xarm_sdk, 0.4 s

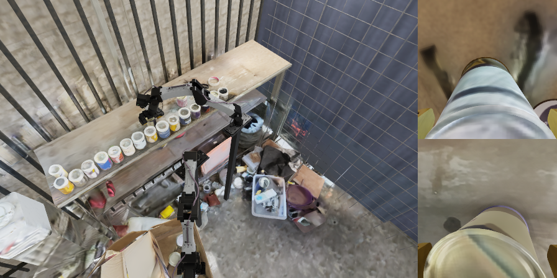R 401 186 638, 27 17 -95, -6 -98 -19, 94. L -365 585 326, -11 11 -99, 72 70 0, 93. Camera -551 646 1816, 40 -42 -81, -72 -69 0
right.set_servo_cartesian([401.0, 186.0, 637.9, -168.7, -14.8, -6.5])
right.set_gripper_position(850)
left.set_servo_cartesian([-365.4, 585.4, 325.8, 179.9, -9.0, 134.3])
left.set_gripper_position(843)

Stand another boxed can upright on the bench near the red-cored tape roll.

right.set_servo_cartesian([400.8, 186.2, 637.9, -168.2, -14.8, -6.6])
right.set_gripper_position(466)
left.set_servo_cartesian([-365.7, 585.3, 326.0, 180.0, -8.9, 134.3])
left.set_gripper_position(463)
